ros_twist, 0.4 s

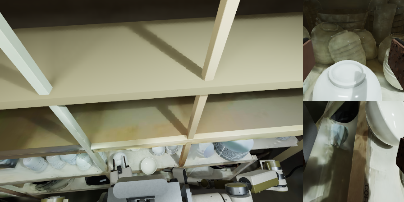R 255 -134 50, 34 75 -56, 76 13 64, 84. L 365 203 173, 98 20 -8, 20 -98 1, 69. Camera -61 -37 1289, 66 -3 -75, -7 -100 -3

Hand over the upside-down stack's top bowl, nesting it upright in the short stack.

right_twist: {linear: {x: 0.052, y: 0.130, z: 0.092}, angular: {x: 0.28, y: -0.41, z: -0.53}}
right_gripper: {position: 0.084}
left_twist: {linear: {x: 0.000, y: 0.000, z: 0.000}, angular: {x: 0.00, y: 0.00, z: 0.00}}
left_gripper: {position: 0.067}
